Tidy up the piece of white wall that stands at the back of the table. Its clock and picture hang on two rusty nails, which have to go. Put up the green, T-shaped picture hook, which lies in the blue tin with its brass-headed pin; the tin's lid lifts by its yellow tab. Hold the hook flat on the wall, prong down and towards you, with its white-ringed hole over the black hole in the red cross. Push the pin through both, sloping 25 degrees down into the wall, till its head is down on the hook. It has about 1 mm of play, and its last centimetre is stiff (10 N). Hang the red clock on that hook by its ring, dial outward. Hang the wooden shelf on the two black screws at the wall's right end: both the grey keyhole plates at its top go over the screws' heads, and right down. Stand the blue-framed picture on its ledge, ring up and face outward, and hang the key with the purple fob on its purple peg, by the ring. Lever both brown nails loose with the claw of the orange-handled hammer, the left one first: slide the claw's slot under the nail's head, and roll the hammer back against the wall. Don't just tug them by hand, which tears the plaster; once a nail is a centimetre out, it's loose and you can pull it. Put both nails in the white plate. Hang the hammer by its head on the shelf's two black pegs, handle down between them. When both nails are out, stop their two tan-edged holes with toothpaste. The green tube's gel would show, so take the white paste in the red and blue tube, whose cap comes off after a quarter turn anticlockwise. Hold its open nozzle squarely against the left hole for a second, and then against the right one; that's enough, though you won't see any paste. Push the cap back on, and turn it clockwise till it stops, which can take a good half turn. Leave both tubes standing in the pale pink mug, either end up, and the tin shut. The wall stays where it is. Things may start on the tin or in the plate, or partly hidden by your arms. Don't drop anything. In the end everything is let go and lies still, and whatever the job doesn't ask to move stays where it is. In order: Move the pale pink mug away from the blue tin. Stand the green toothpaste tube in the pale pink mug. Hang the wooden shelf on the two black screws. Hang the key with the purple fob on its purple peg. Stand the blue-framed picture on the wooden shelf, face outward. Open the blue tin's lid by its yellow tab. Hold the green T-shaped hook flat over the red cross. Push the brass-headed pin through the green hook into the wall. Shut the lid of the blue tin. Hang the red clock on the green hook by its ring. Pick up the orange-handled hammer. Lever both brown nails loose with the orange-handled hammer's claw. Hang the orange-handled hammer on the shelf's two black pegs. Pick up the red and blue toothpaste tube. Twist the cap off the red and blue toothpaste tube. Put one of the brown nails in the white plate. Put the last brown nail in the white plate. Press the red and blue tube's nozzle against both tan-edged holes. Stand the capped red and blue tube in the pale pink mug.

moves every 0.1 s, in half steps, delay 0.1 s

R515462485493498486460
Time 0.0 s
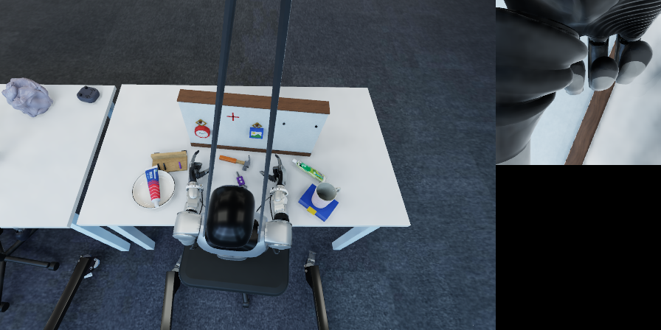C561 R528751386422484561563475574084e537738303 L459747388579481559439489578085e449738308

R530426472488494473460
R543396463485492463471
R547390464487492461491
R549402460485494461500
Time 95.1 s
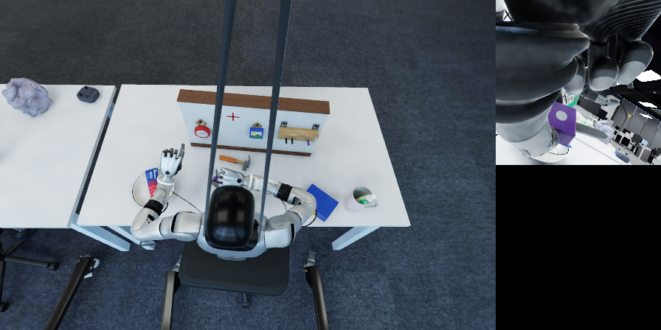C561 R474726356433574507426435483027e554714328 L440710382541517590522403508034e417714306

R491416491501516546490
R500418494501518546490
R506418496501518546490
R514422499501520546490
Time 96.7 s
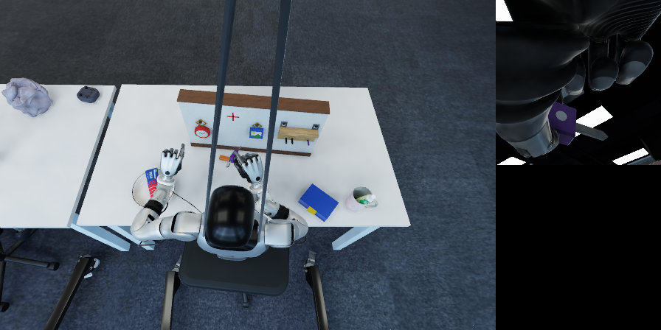C561 R496690363414493550514401510027e549731312 L440710382541517590522403508034e417714306

R576482518491524541490
R578488518491524539490
R580494520491524539490
R582502520489524539490
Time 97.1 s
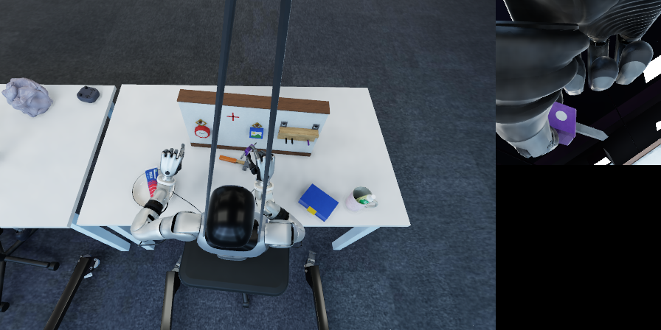C561 R509688368426479563537408513027e546733309 L440710382541517590522403508034e417714306

R582508520487524539490
R553506512492516525490
R553508512492516523490
R559516514490518525490
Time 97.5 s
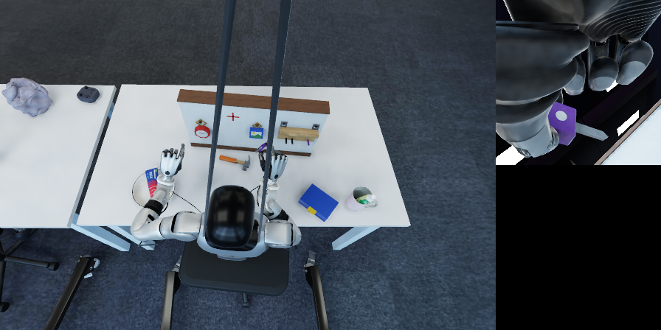C561 R520690371438471573554417513027e543735307 L440710382541517590522403508034e417714306

R549516512492516521490e477512488
R551520512490516523490e475512488
R555524514488518525490
R545520511490514521490
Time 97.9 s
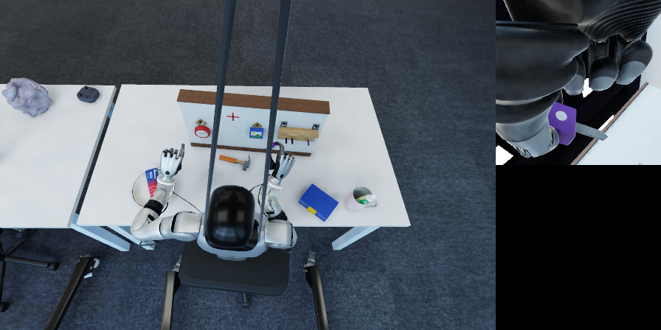C561 R530693374451467581568428512027e540737306 L440710382541517590522403508034e417714306

R547528514488514521490
R553534516486516523490
R545530513490514521490
R547534512488516521490
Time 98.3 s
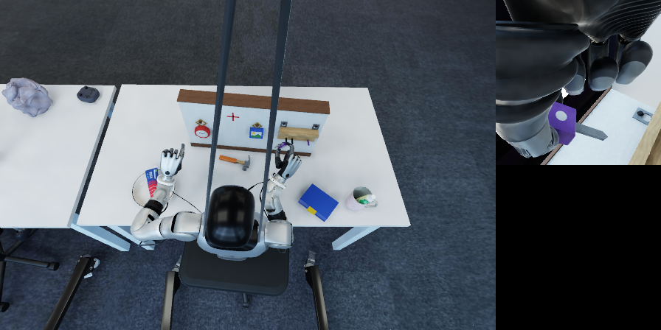C561 R539699378464468588579439510027e537737306 L440710382541517590522403508034e417714306

R549540514486516525490
R541534511488514521490
R541536511488514521490
R543540515486514523490
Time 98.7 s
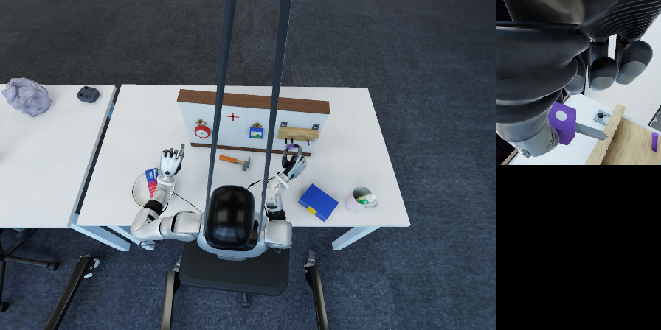C561 R547705380476472593587451507027e534738307 L440710382541517590522403508034e417714306

R535534513487512519490
R535540513486512521490
R537548515484512523490
R529540514487510519490
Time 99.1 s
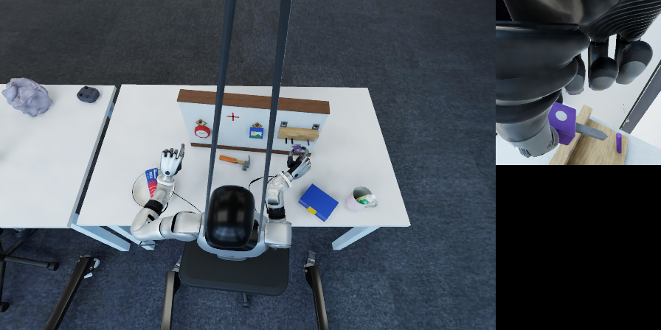C561 R555713383489478597594465503027e532737310 L440710382541517590522403508034e417714306

R529544516486510521490
R531550518484512523490
R525540514487510519490
R523544516485510519490
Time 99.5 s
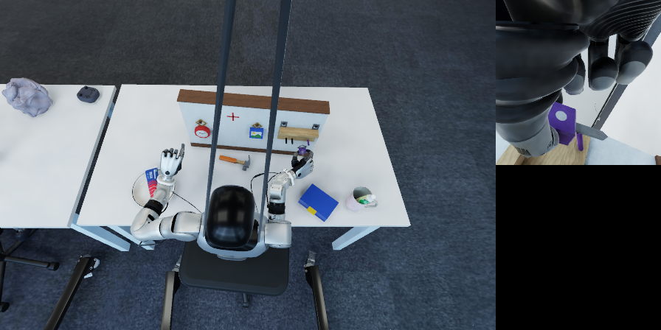C561 R562722386499487599598479498027e531736314 L440710382541517590522403508034e417714306

R519542519487508519490
R518542521485508519490
R515536517487506515490
R509526517491504511490
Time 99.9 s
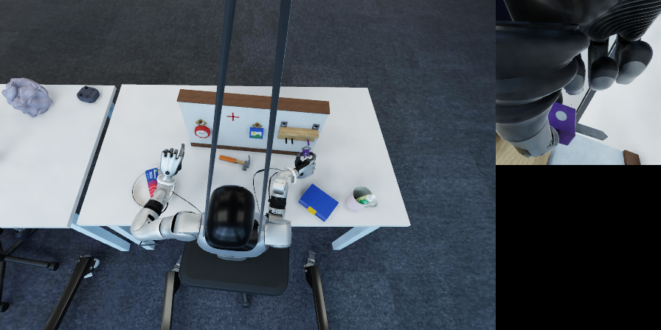C561 R566730388507495600599491493027e530734318 L440710382541517590522403508034e417714306

R505520516493504509490
R501512516496502506490
R499506514498500504490
R499502512498500502490
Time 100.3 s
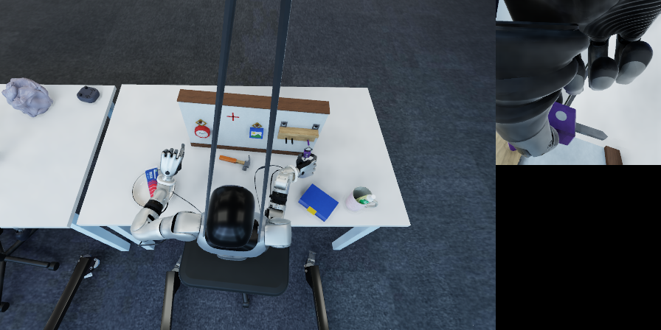C561 R568735390510501599599498490027e530733321 L440710382541517590522403508034e417714306

R497500512498500502490
R499498514
R499500512500498500490
R497492510
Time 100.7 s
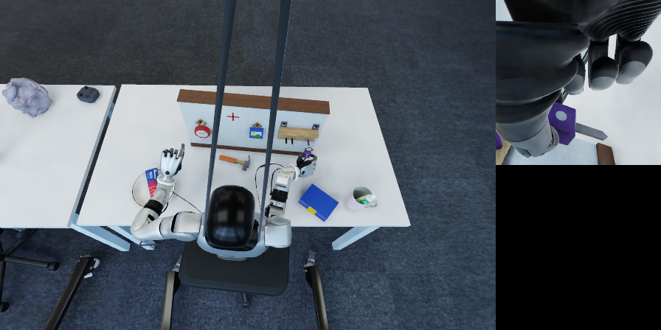C561 R569738391511504599599501489027e530732322 L440710382541517590522403508034e417714306

R495484508
R492482507504498494490
R492482507504498494490
R494482506504498494490
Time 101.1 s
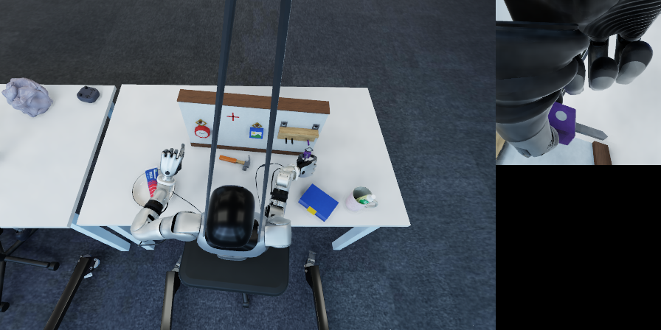C561 R569738391512505599599502488027e530731323 L440710382541517590522403508034e417714306

R492482507504496494490
R492482507504496494490
R492482507504496494490
R492482507504496494490
R492482507504496494490
R492482507504496494490
R494482506504496494490
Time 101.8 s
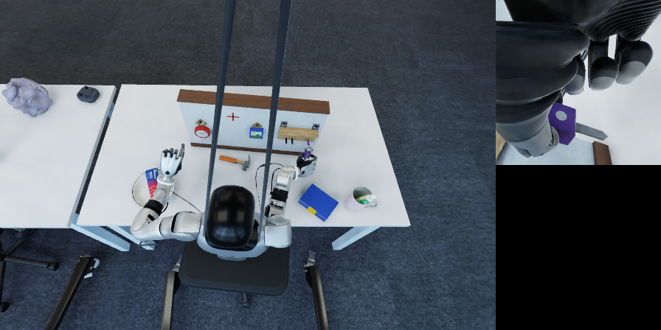C561 R568738392511504599599501489027e530731323 L440710382541517590522403508034e417714306

R496488504
R498492502
R498494502
R500494502
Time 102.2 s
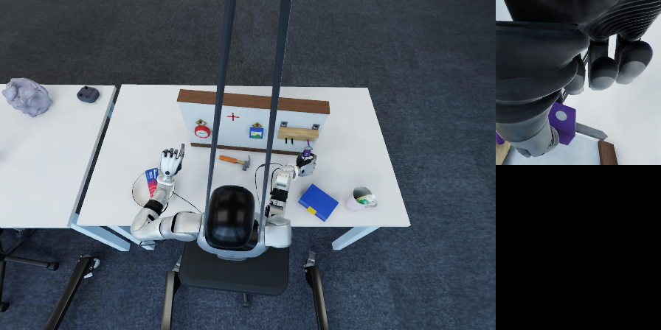C561 R568736392510503599599500490027e530731323 L440710382541517590522403508034e417714306

R500496500
R500496500
R500496500
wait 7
R501502512498500500490
R502506522494500500490
R504512532494502500490
R504516532
